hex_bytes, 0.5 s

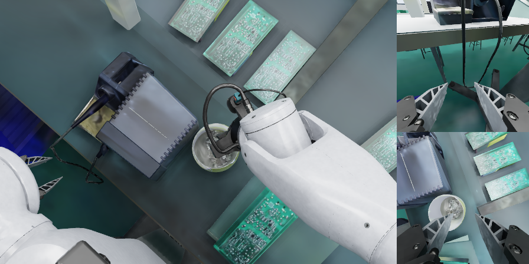R 76 822 154, -12 97 23, 88 0 47, 42. L -351 1048 100, 72 54 44, 52 0 -86, 52. Camera 967, 0 98 18, 100 0 0

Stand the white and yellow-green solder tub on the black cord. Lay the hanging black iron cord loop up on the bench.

80C7F280480E8037ED7EE7D581980F800800800610
